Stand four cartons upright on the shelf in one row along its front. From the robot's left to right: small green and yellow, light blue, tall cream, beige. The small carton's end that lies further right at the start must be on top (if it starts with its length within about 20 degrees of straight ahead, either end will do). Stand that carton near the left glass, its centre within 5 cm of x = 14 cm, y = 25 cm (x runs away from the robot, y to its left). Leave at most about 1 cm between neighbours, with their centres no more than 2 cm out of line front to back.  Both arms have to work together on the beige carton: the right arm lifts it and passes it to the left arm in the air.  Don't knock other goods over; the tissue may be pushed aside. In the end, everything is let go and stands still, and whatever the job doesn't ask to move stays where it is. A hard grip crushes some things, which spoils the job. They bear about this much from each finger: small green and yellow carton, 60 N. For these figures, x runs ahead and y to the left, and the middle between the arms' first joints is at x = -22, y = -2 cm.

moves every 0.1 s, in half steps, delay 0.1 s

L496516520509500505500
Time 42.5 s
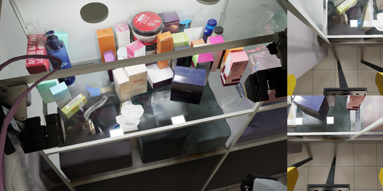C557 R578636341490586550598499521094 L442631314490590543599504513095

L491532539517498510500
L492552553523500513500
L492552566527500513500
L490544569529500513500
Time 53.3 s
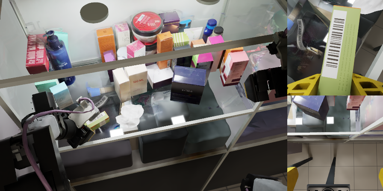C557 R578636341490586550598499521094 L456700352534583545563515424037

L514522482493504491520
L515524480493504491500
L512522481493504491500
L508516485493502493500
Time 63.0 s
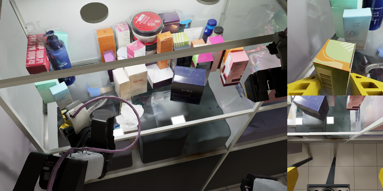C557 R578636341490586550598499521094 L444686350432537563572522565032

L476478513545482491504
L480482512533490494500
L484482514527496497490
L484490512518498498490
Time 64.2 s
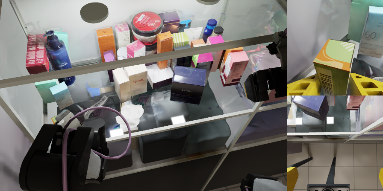C557 R578636341490586550598499521094 L436692350427531561566510574032

L501492508506502501490
L501492508
L501492508
L501492508
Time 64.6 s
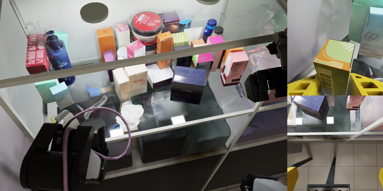C557 R578636341490586550598499521094 L436692350427530561566510574032

L501492508
L503492506
L501492506
L502494504
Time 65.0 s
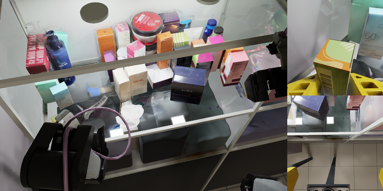C557 R578636341490586550598499521094 L436692350427530561566510574032

L502494504
L502496502
hold
hold
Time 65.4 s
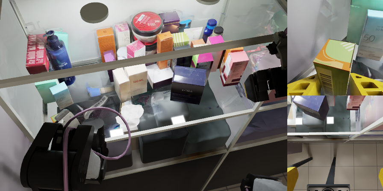C557 R578636341490586550598499521094 L436691350427529562567509574032

L500498502502500498522
L500498502502500498522
L500498502502500498515
hold
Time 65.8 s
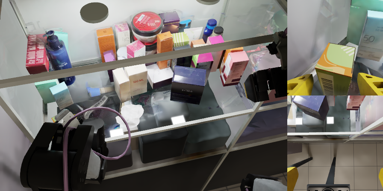C557 R578636341490586550598499521094 L436691350427529562567509574052

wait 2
L507496491500498500500
L515494480498496500500
L528496467492498499500
L537500456486500500500
L524498467472510499527
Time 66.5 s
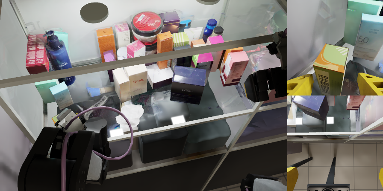C557 R578636341490586550598499521094 L440689350429529564568506573053

L506492481460520497527
L488474503455528493514
L481462524451538488500
L485476545448538484500
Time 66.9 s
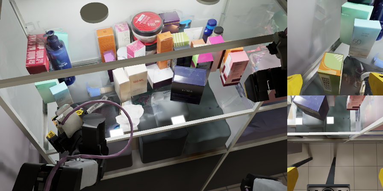C557 R578636341490586550598499521094 L440681349435537566573509567079

L494498554446536481500
L507526541450530484500
L514538536456526483500
L515538530464520482500
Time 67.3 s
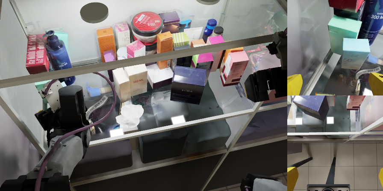C557 R578636341490586550598499521094 L436674360447552567582512556079

L510526533472516483500
L508516531480514485500
L508512521485510490500
L506516515485508492500
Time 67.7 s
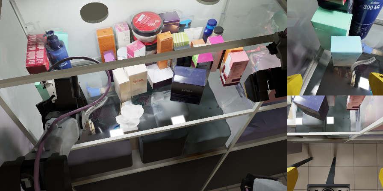C557 R578636341490586550598499521094 L436676366456563564587510549079

L505518513487508492500
L502516514489506493500
L502516514489506493500
L504512515491506495500
